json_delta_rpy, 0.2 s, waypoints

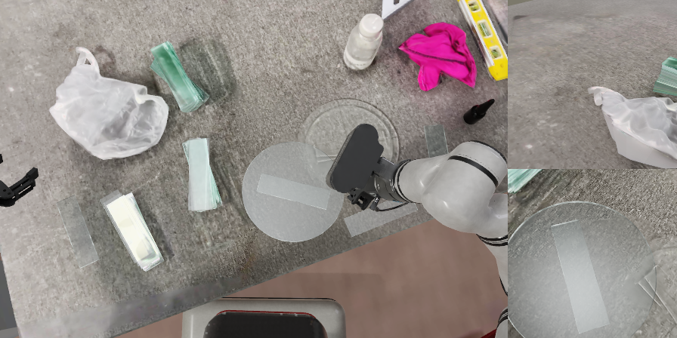R 323 -166 77, 18 17 -97, 87 -48 8, 27. L 333 426 137, 75 -28 -60, -36 -93 -2, 62. Camera 157 -1 880, 23 2 -97, 1 -100 -2

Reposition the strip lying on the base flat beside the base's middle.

{"right": {"position": {"x": 1.6, "y": 26.4, "z": -1.6}, "rotation": {"roll": -2.2, "pitch": 1.5, "yaw": 3.6}}}
